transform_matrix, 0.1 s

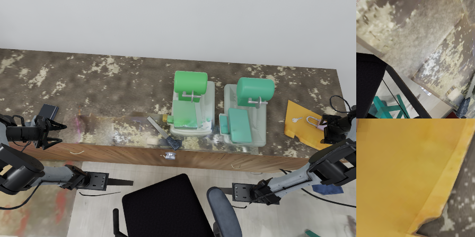R 284 -687 110, 4 -9 -100, -99 11 -5, 84. L 183 485 151, 26 -58 -77, 73 -41 55, 70. Camera 5 -41 950, 34 2 -94, 7 -100 0
right matrix: -0.110 -0.993 0.036 0.284 -0.990 0.107 -0.091 -0.687 0.087 -0.045 -0.995 0.110; gripper: 0.084
left matrix: 0.636 0.725 0.264 0.183 0.706 -0.409 -0.578 0.485 -0.311 0.554 -0.772 0.151; gripper: 0.070

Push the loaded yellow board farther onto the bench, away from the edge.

right matrix: 0.069 -0.995 0.079 0.285 -0.962 -0.087 -0.260 -0.682 0.266 -0.058 -0.962 0.180
left matrix: 0.636 0.725 0.264 0.183 0.706 -0.408 -0.579 0.485 -0.312 0.555 -0.771 0.151
